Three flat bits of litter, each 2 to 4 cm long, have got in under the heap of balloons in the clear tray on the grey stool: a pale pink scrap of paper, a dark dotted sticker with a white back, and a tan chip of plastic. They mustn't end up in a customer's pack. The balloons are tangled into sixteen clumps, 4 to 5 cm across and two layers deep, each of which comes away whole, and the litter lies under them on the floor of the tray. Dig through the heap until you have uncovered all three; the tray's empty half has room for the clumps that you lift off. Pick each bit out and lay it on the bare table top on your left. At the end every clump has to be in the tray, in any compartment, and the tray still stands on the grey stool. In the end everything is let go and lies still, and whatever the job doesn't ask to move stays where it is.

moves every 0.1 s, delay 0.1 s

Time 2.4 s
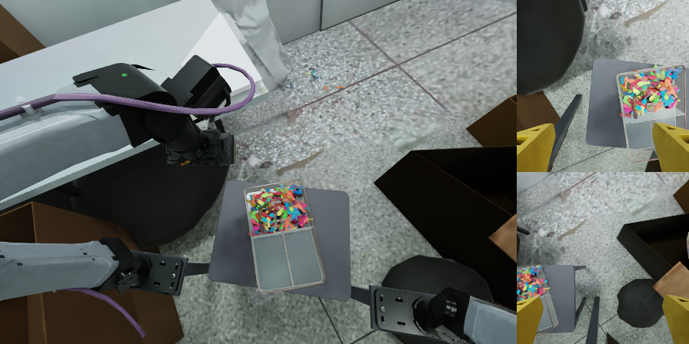C566 R593564293508588547599497488093 L467614302502598520600498498075

L519525494496494501500
L522526492496494500500
L528532489495494501500
L521525490495495500500
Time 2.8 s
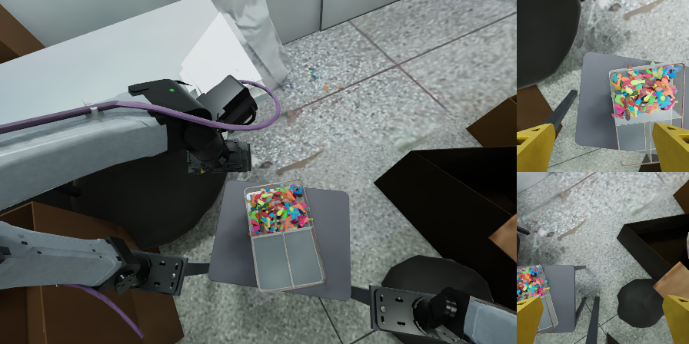C566 R593564293508588547599497488093 L474622300500599517600500501075

L522524491495494499500
L525524491495494499500
L531531487494494500500
L526523490495495499500
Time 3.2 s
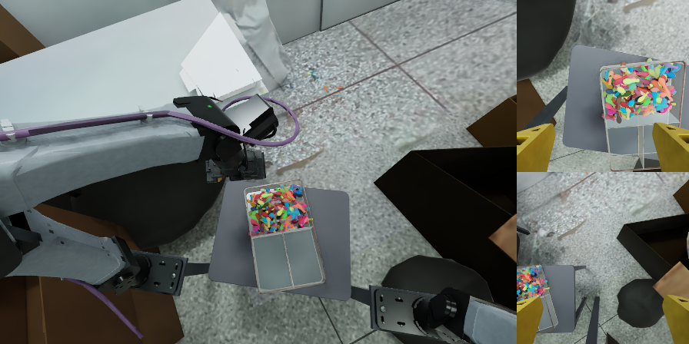C566 R593564293508588547599497488093 L481632298498599513600501505075

L528519492496495497500
L531518494496494497500
L537525492494494497500
L528521491494495498500
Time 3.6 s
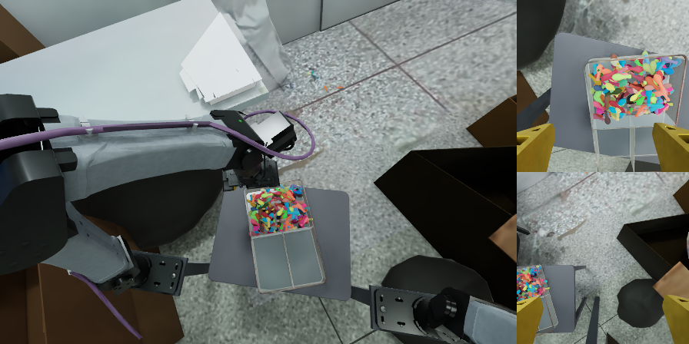C566 R593564293508588547599497488093 L489639296499600509600500508075

L525519491494495499500
L524516492495495499500
L526518492495496499500
L522518490495496499500
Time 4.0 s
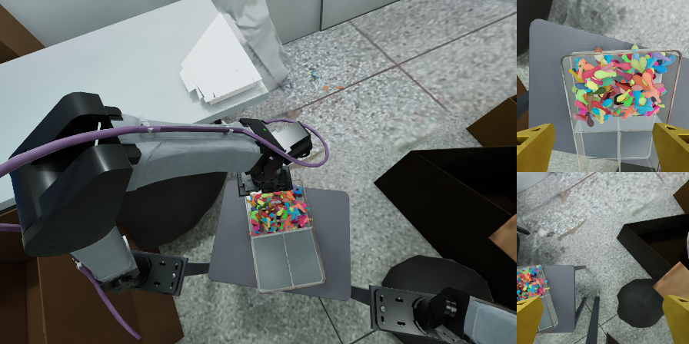C566 R593564293508588547599497488093 L496646295500600506599500511075

L515513491495497500500
L513509493496497500500
L513508493496497500500
L512508493496497500500
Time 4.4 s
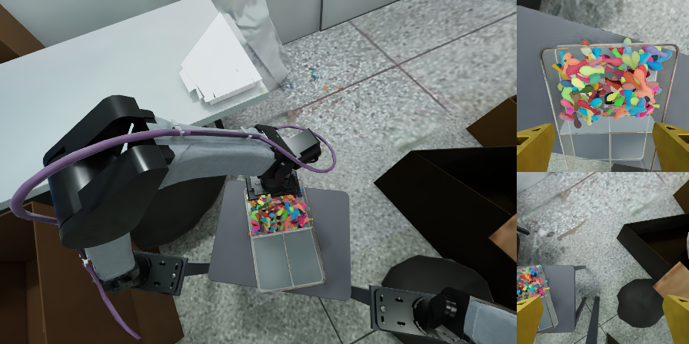C566 R593564293508588547599497488093 L500649294501600504599499513075

L510509492496498501500
L508509492496498501500
L508508492496498501500
L509508492496498501500
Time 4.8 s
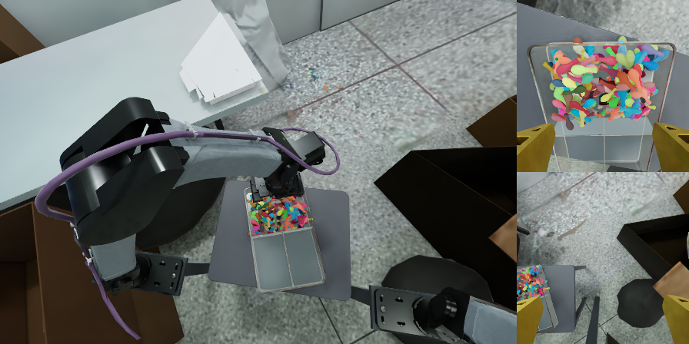C566 R593564293508588547599497488093 L502652294501600503599499514075

L508506493497499501500
L505504494497499501500
L503503494497499501500
L502502495497499501500
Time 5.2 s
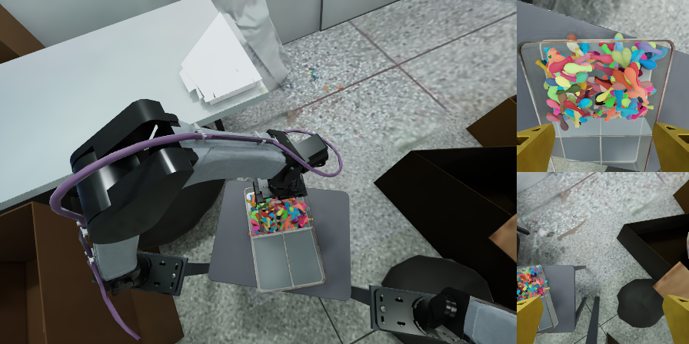C566 R593564293508588547599497488093 L503653293501600503599499514075

L502502495497499501500
L502502495497499502500
L500502495498499502500
L497502494498499502500
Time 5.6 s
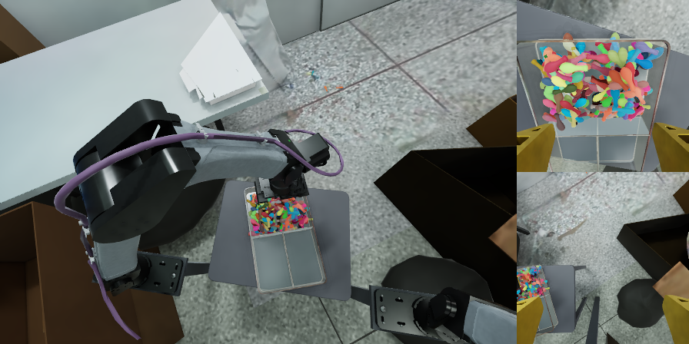C566 R593564293508588547599497488093 L505653293502600502599498515075

L495501494498500503500
L494501496498500503500
L494501497
L496501499
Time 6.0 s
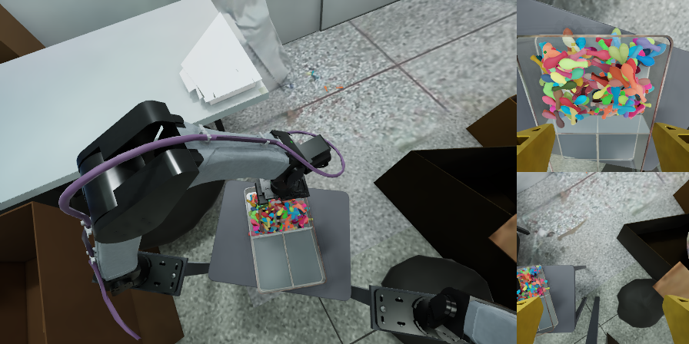C566 R593564293508588547599497488093 L504653292500600500599500515075

hold
hold
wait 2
L496502501500508500495
L492504502500516500495
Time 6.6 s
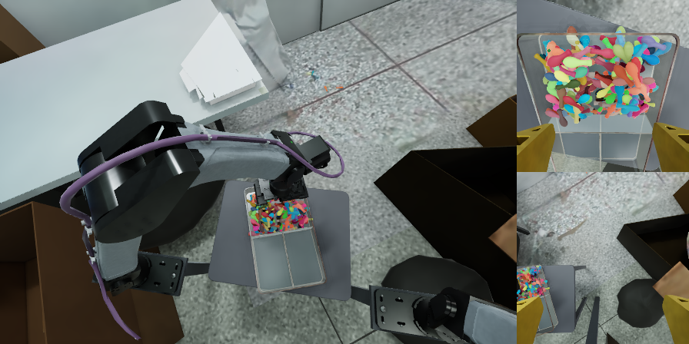C566 R593564293508588547599497488093 L504653292499600500599501515073

L488507502500523499500
L484509501500527500500
L484508503501529498500
L488505507502530496500
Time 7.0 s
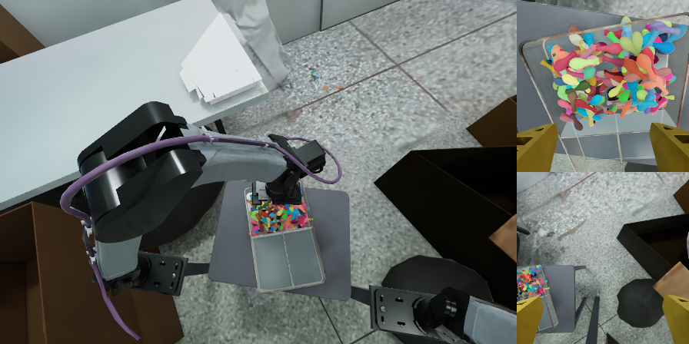C566 R593564293508588547599497488093 L499657290496600498600504493071

L490504509502530495500
L493501510502531494500
L496500511503531494500
L496500510503531493500
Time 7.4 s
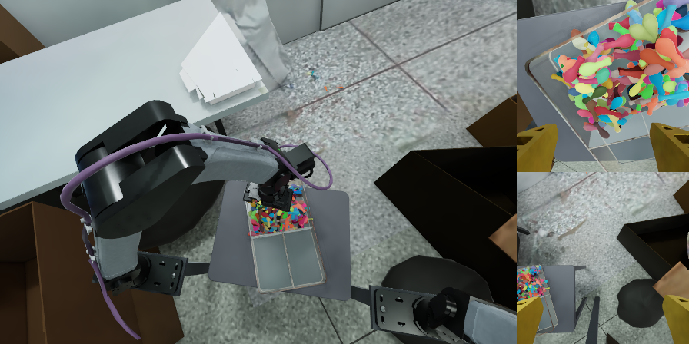C566 R593564293508588547599497488093 L494660289494600496594504467071

L496504509503529493500
L496507510503527494500
L500503510503520493500
L503505510504513494500
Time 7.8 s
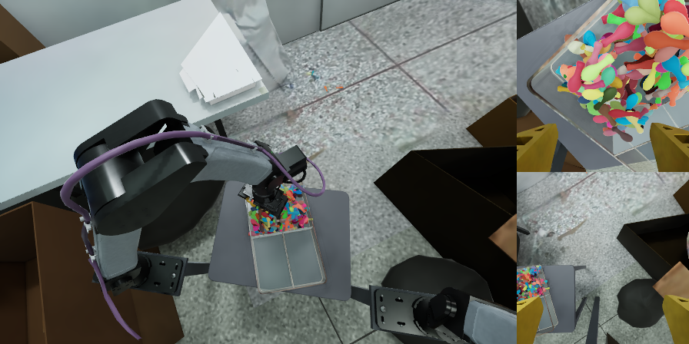C566 R593564293508588547599497488093 L492663289495600497584502445071

L502507508503508495500
L501509507503505496500
L500511506502503496500
L498513505502502497500
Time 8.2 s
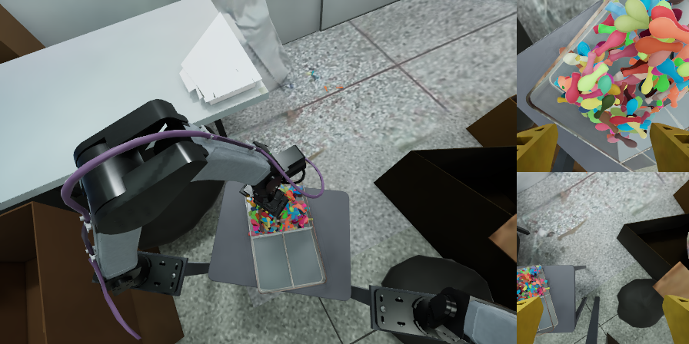C566 R593564293508588547599497488093 L493665290498600498581501441071

L497513505501502498500
L498513505501502498500
L498510505502502497500
L499506505502502497500
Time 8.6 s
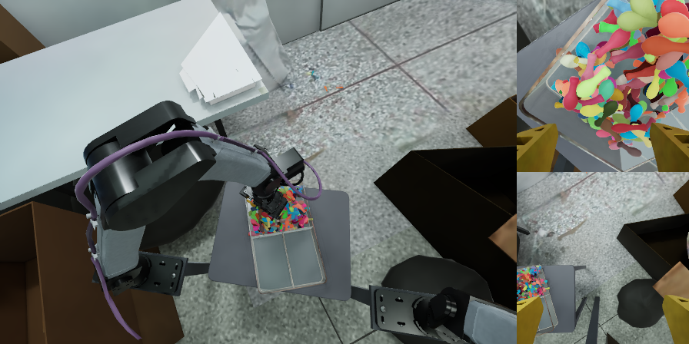C566 R593564293508588547599497488093 L492668290497600498581501441071

L499503505502502497500
L500502506502502497500
L500502505502501498500
L499502505501501498500
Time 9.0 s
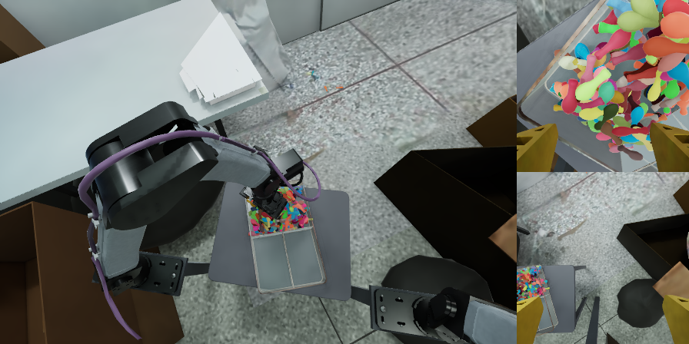C566 R593564293508588547599497488093 L492668290498600499580501440071

L499501504
L499501503
hold
hold
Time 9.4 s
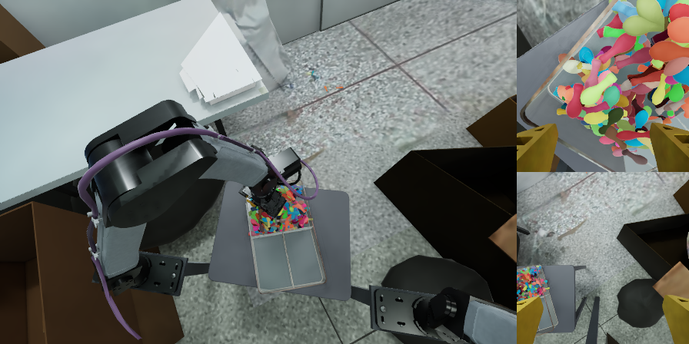C566 R593564293508588547599497488093 L492669291499600499580500440071

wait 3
L501502500
L502504501
L502507501
L502509500
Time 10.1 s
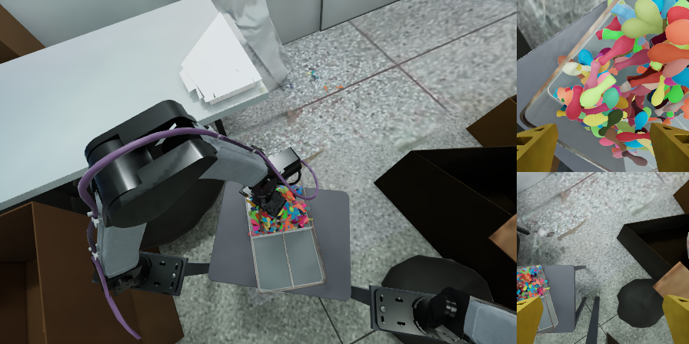C566 R593564293508588547599497488093 L492669292499600499580500440071

L502509501
L503508501
L503508501
L502509501
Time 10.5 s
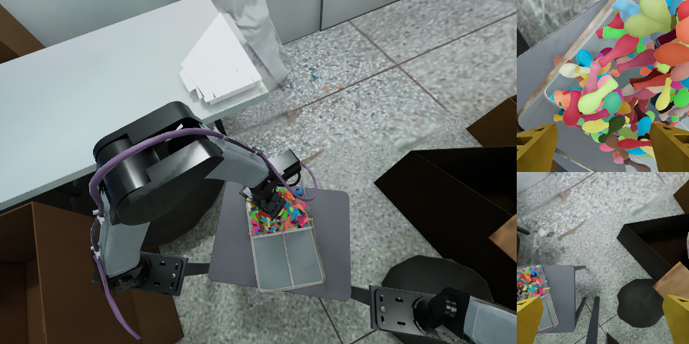C566 R593564293508588547599497488093 L492672291499600499580500440071

L502509500
L501509500
L500508500
L500506499
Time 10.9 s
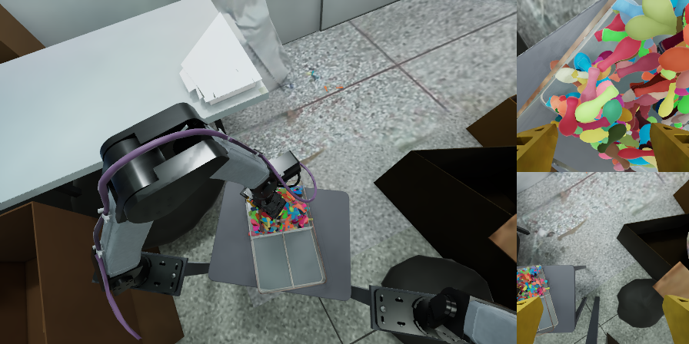C566 R593564293508588547599497488093 L492674292500600500580500440071

L500505499500500500494
L499504499500500500494
L499504498500500500488
L498504498500500501488
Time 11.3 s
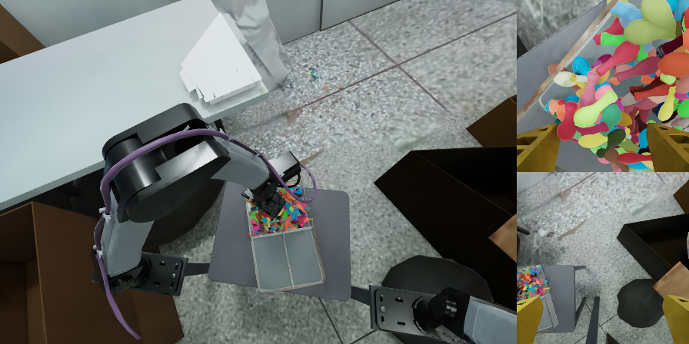C566 R593564293508588547599497488093 L492674292500600500580500440061

L499503498500500501488
L499502499500500501488
L499502499500500501488
L500501499500500500488
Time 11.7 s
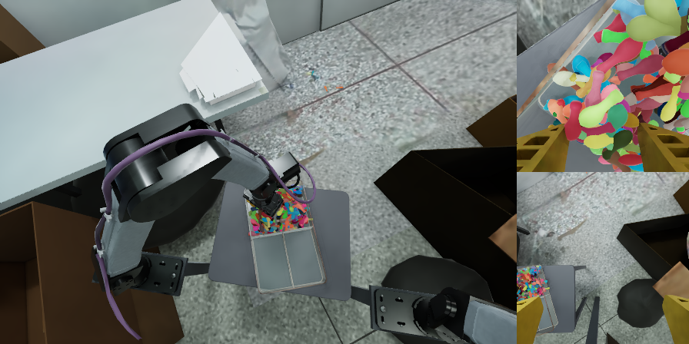C566 R593564293508588547599497488093 L492675292500600500580500440051

L500501499500500500494
L500500500500500500494
L498486499500500500494
L497472499500500500504
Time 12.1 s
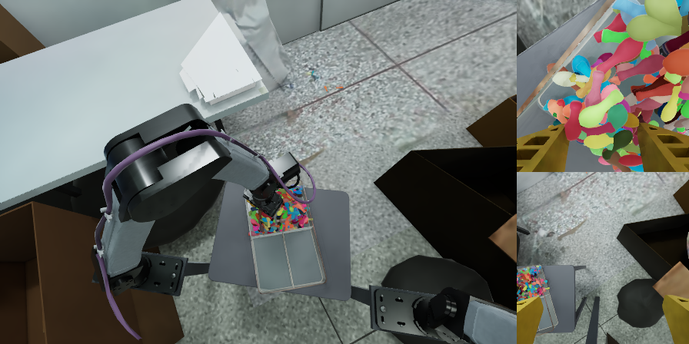C566 R593564293508588547599497488093 L492675292500600500580500440051

L498456493
L500440489
L505443478501498499500
L507454465500497500500
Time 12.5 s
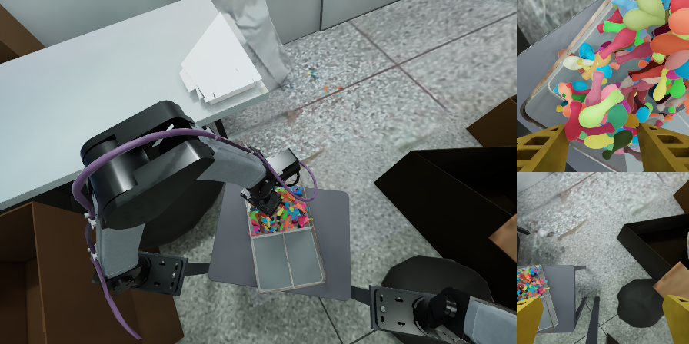C566 R593564293508588547599497488093 L493664290501600501579499439051

L503468454499495502500
L498479465498494503500
L498486468499491501500
L502490468500489499500
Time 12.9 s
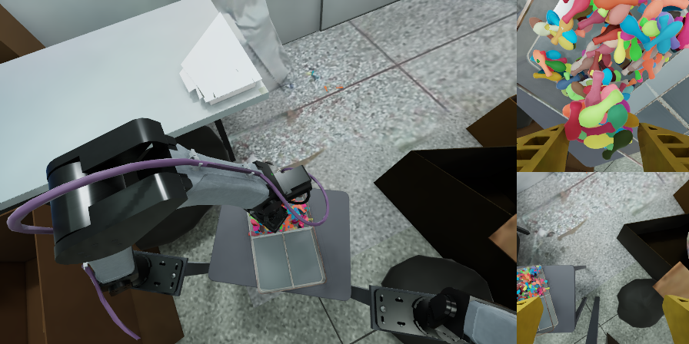C566 R593564293508588547599497488093 L494660278498600499579501439051

L504493461501487499500
L511491467502490497500
L515489468502488495500
L515488468502485494500
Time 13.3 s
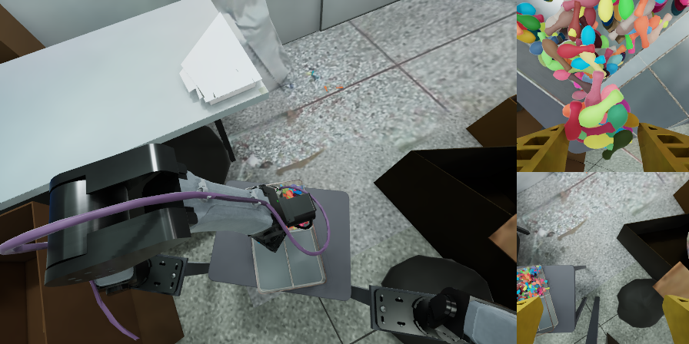C566 R593564293508588547599497488093 L493662265495600498583504444051

L513488468502485494500
L514487463502484494500
L515486461502483494500
L516486459501481494500
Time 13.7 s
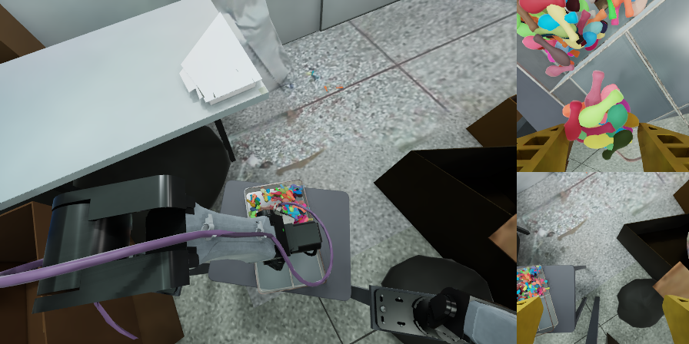C566 R593564293508588547599497488093 L495663253495600499588504453051

L515486458501480494500
L513486471500483494500
L513496480500486494500
L513504487500489495500
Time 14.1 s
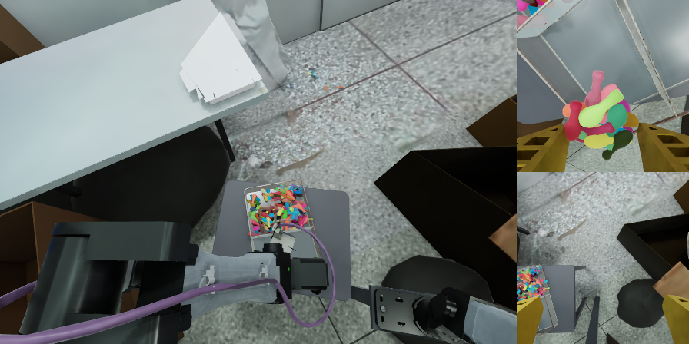C566 R593564293508588547599497488093 L496663242496600500593504463051

L511510489500491495500
L507514488500494497500
L506509491500495498500
L505507495500496498500
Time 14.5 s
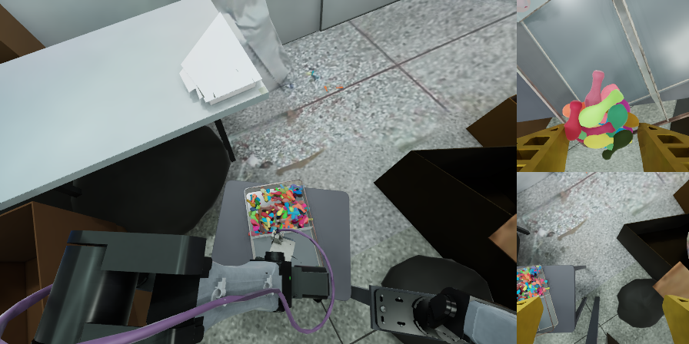C566 R593564293508588547599497488093 L498667240498600500595502468051

L504506497500497498500
L504508498499497498500
L503508498
L501508498
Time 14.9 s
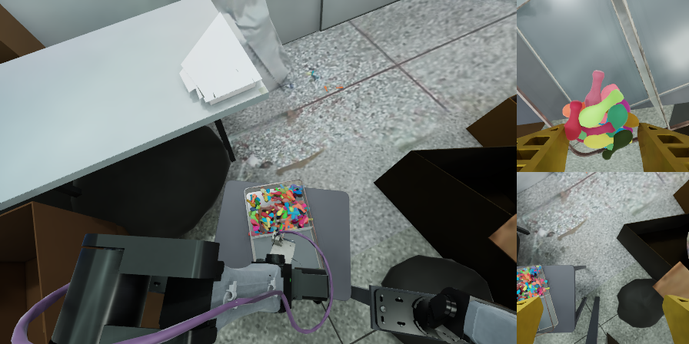C566 R593564293508588547599497488093 L499670240500600500595500469051

L501507498
L501506499
L501503498
hold
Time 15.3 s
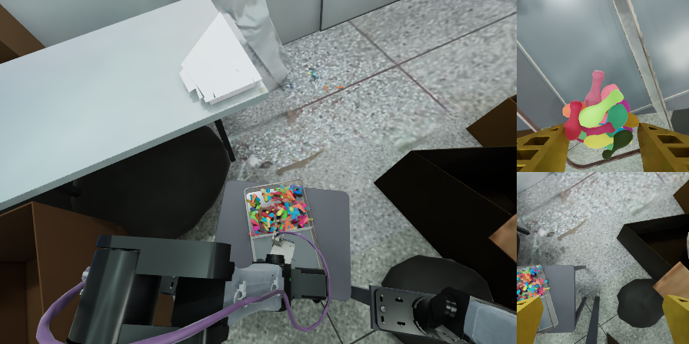C566 R593564293508588547599497488093 L499672240500600500595500469051

hold
hold
hold
hold
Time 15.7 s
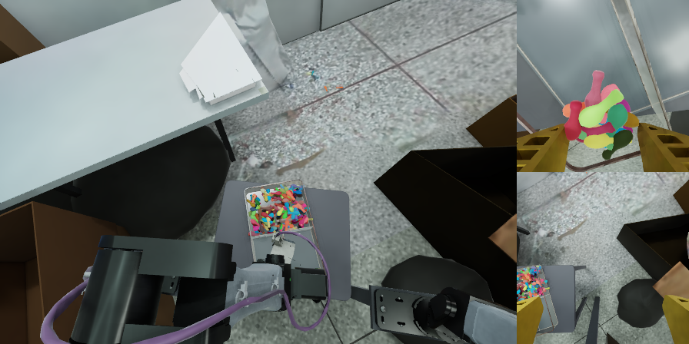C566 R593564293508588547599497488093 L499672240500600500595500470051

hold
hold
hold
hold
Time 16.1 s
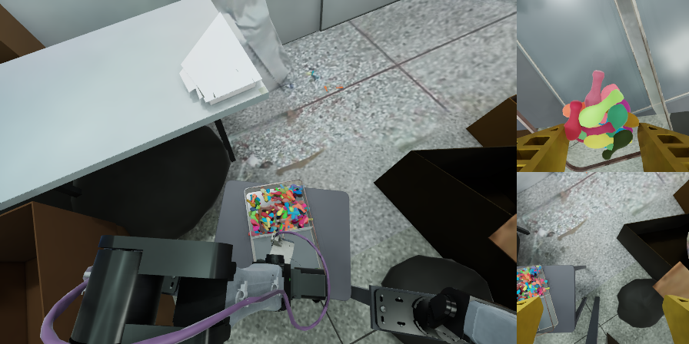C566 R593564293508588547599497488093 L499672240500600500596500472051

L500499500500501500514
L500499500500501500507
hold
hold
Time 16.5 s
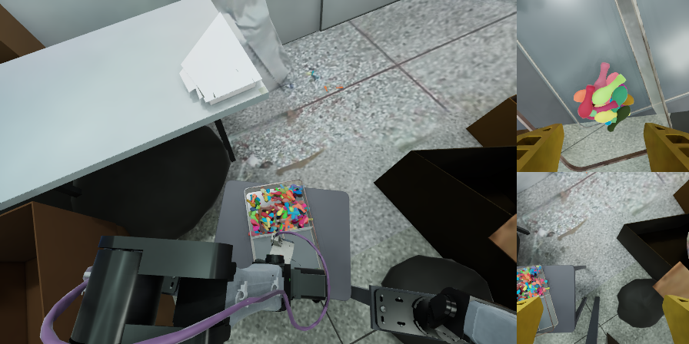C566 R593564293508588547599497488093 L499672240500600500596500472058

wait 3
L499483501
L498467502
L497457514
L499453525
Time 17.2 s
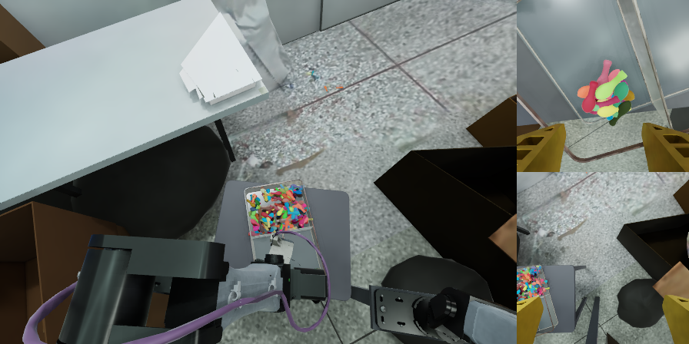C566 R593564293508588547599497488093 L499666240501600500596499471058

L494472538501504502500
L490490547501507503500
L490501548501511503500
L492503548501516502500
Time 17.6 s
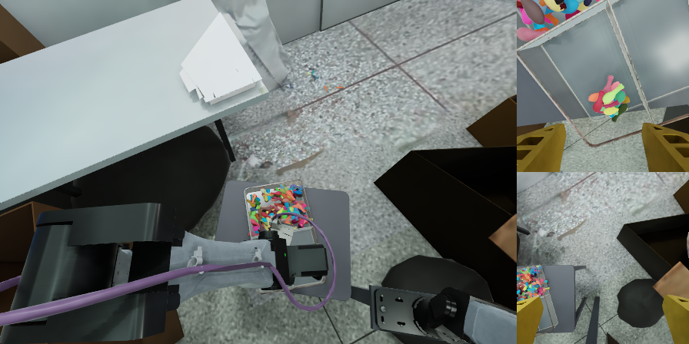C566 R593564293508588547599497488093 L498660252502600499595498470058

L491504547501519502500
L493504533501516502500
L494504532500517502507
L495505535500519502507
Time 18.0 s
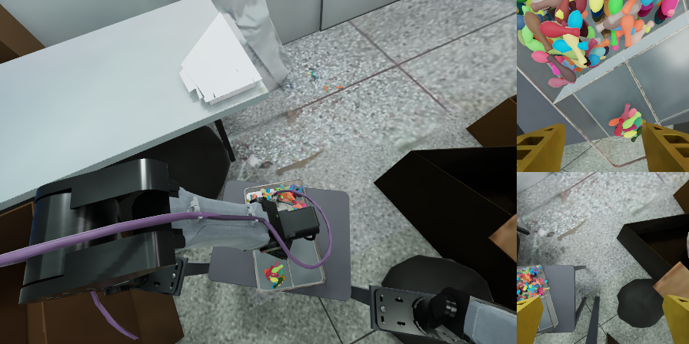C566 R593564293508588547599497488093 L496660263502600499591498458060

L496504528500515502500
L498505531501513501500
L499506528501513501500
L500507529500512501500
